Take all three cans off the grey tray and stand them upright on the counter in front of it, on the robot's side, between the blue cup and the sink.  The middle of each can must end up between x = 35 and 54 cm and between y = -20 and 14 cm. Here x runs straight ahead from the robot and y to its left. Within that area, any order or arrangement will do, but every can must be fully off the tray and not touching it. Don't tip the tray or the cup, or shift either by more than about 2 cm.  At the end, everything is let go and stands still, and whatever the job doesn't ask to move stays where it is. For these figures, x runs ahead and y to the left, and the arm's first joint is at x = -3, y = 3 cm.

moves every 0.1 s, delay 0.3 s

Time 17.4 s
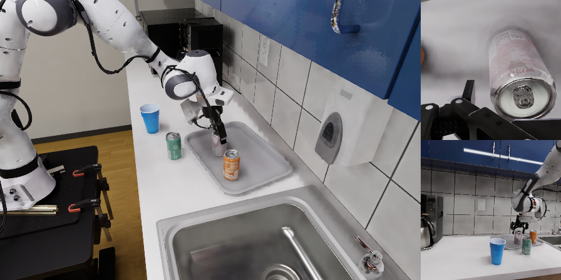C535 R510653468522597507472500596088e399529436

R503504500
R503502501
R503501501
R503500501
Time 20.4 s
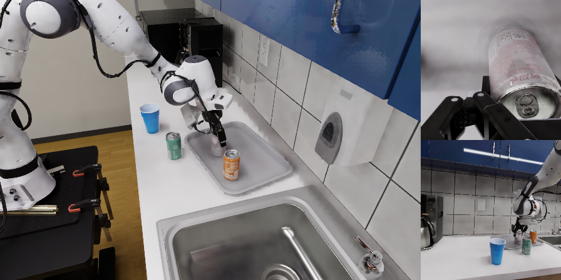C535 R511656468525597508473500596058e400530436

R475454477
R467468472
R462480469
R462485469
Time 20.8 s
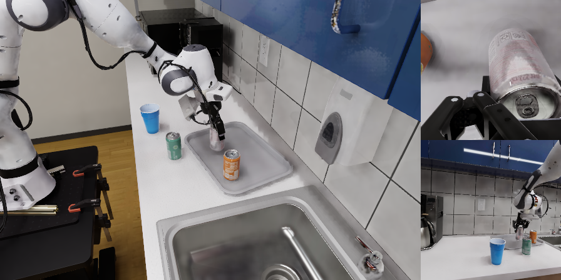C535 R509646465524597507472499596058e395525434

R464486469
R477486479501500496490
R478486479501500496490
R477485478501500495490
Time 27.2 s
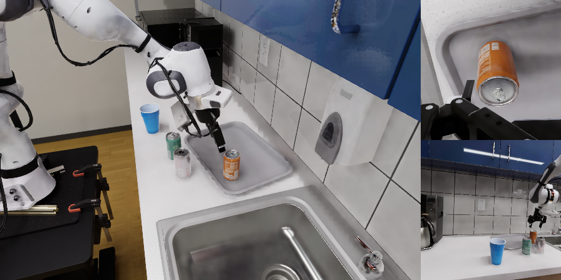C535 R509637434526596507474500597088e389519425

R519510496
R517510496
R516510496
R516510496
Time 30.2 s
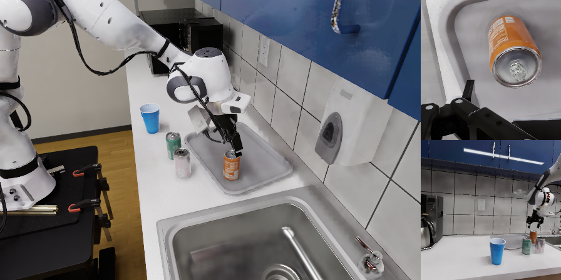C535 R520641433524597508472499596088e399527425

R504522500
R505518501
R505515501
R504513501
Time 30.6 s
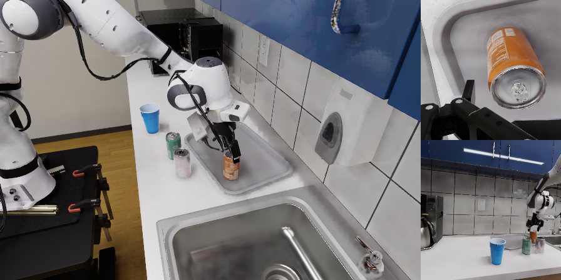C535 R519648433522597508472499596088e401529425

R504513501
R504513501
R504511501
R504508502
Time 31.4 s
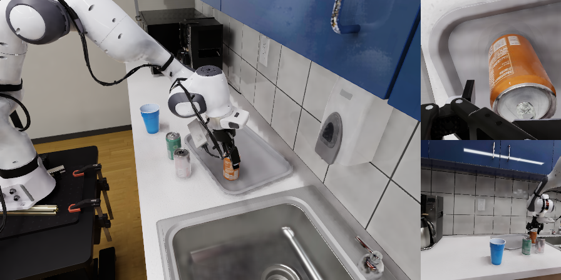C535 R519653433522597507472499596088e403531426

R503505501500501498460
R501505501500501499460
R501503500500501500460
R500500500500501500460
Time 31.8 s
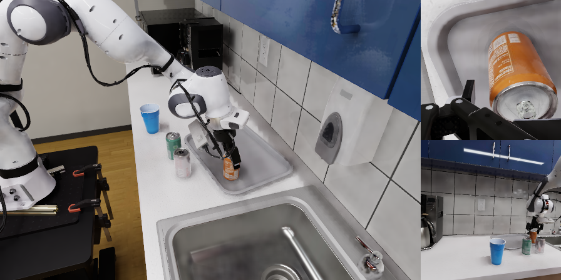C535 R520654433524597507472500596086e404532426

R500499500500500500460
R500498500500500500460
R500498500500500500460
R500498500500500500460
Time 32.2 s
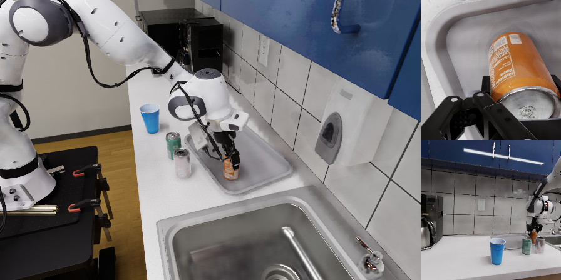C535 R520655434524597507472500596059e404532426

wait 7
R500488500
R500477499
R496461496
R492448494
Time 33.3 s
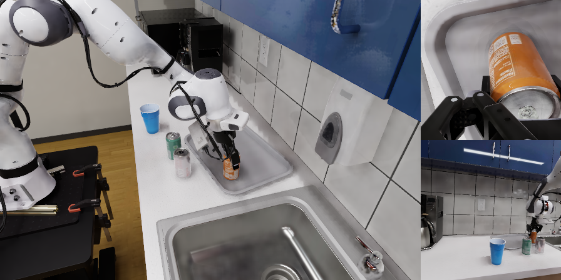C535 R520655434524597507472500596059e404532426

R478453485
R465462477
R456475472
R450487469499500503490
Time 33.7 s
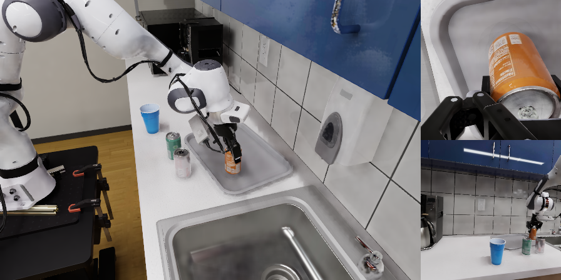C535 R521644434526596508472499596059e400528425

R447494469499499503490
R448496470
R449497470
R450496470
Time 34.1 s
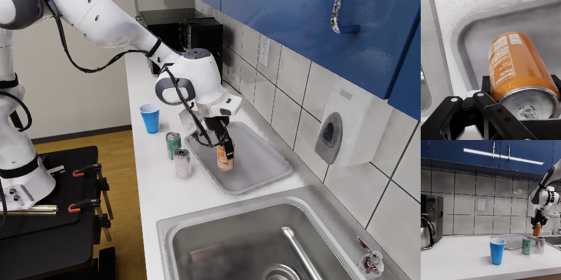C535 R513639427525596508473499596059e393522423

R452496470
R455505472
R459513475
R465517479
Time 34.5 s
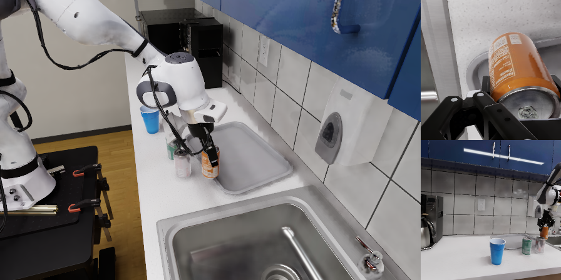C535 R500640419523597507473499596059e385517420

R476521486
R485520491
R493518495
R498517497
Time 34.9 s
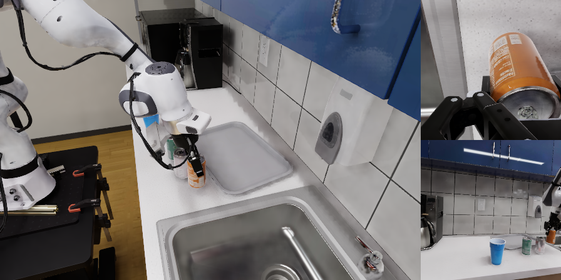C535 R490645412523597507473499596059e381514419

R500513497
R502512497
R502511497
R502511497
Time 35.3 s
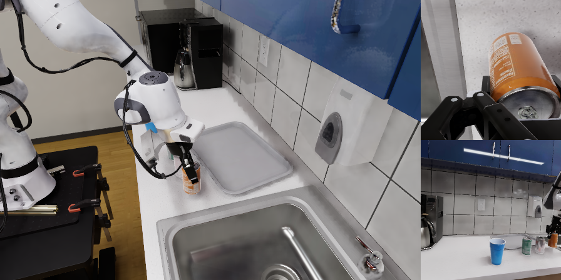C535 R486650411523597507473499596059e382515418

R502511497
R502510497
R502509497
R502507497
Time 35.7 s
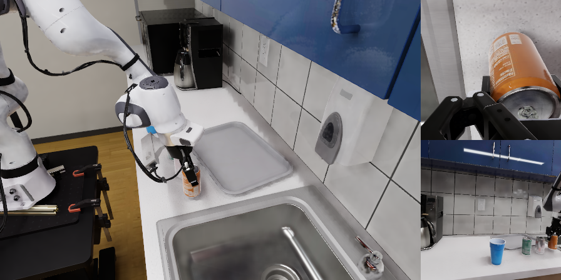C535 R486652411523597507473499596059e384516418

R503506497
R503505497
R503504497
R503503496
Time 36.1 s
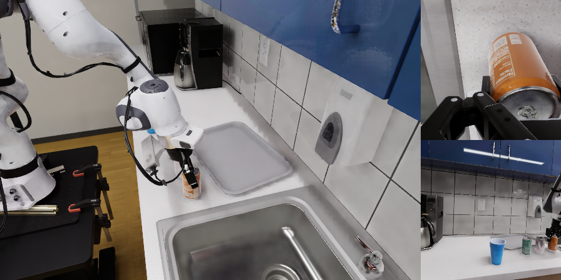C535 R486655411523597507473499596059e385517418

R503502496
R503502496
R503501497
R502501499
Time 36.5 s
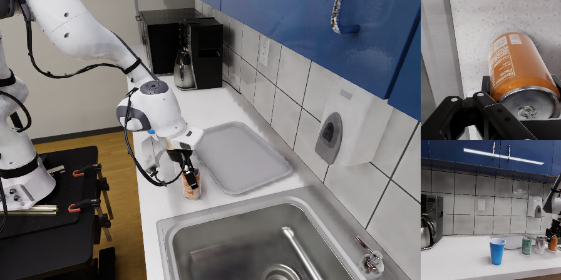C535 R486655411523597507473499596059e386517418

R502501500
R502500500
hold
hold
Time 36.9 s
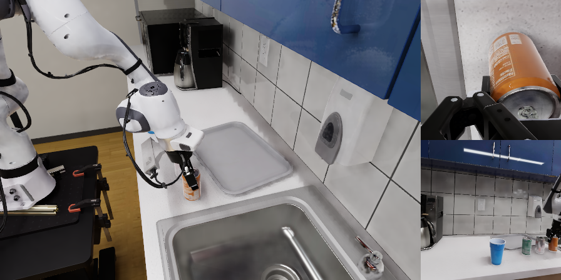C535 R486656410524597507472500596059e386517418

hold
hold
hold
hold
hold
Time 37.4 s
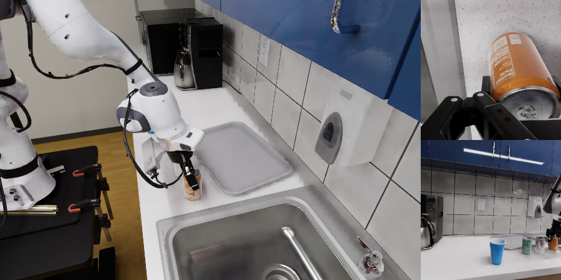C535 R487656410524597507472500596059e386517418

R500500501500500500529
R500499501500500500529
R500499501500500500529
R499500501500500500521
R495487500500500501511
R493473500
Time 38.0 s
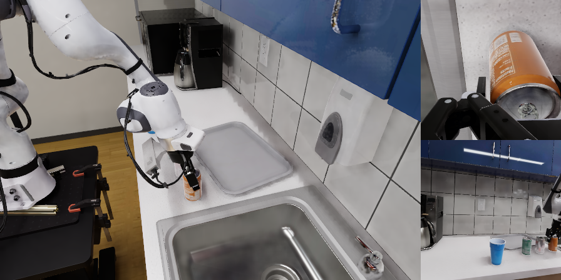C535 R487655410524597507472500596071e386517418

R490451499
R486433498
R483428497
R480429498
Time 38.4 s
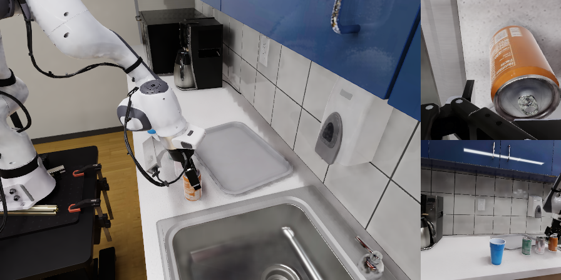C535 R488653410525596508472500596087e384516418

R480445499
R480460499
R483479499499502502500
R485492499499502502500
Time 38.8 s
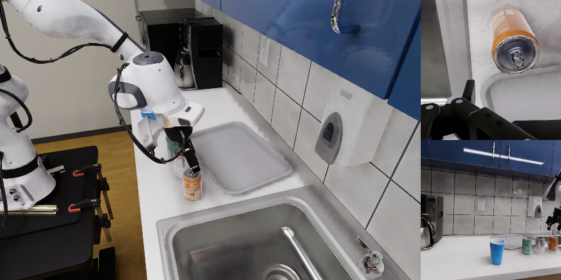C535 R487633409526596509471499596087e372511418

R486500499498502503500
R486503499498502503500
R487502499498502503500
R488501499499502503500
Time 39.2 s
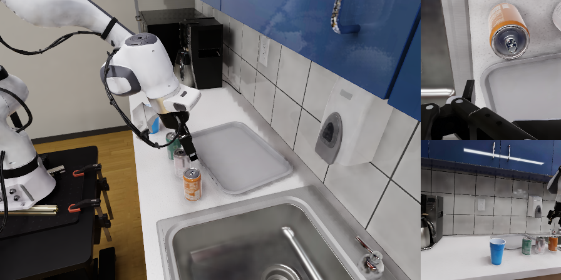C535 R486625409527596509471499596087e366509418

R489500500
R492498500
R495498500
R498498500
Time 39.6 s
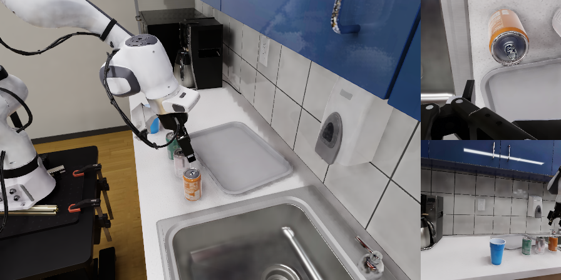C535 R484626409525596508471499596087e365508418

hold
hold
hold
hold
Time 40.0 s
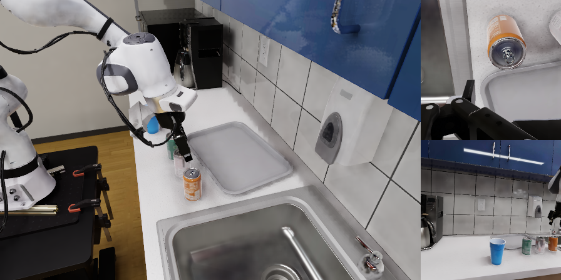C535 R483625409524597508472499596087e363508418

hold
hold
hold
hold
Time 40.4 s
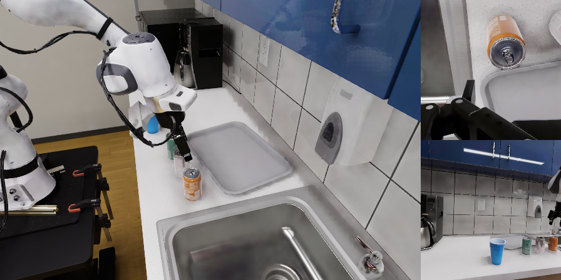C535 R483625409524597508472499596087e363508418

hold
hold
hold
hold
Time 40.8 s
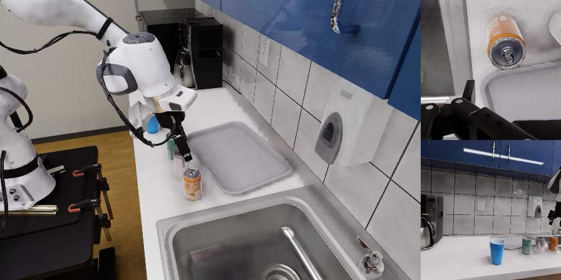C535 R483625409524597508472499596087e363508418

hold
hold
hold
hold
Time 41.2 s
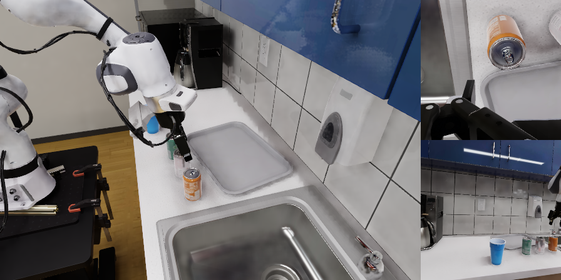C535 R483625409524597508472499596087e363508418

done
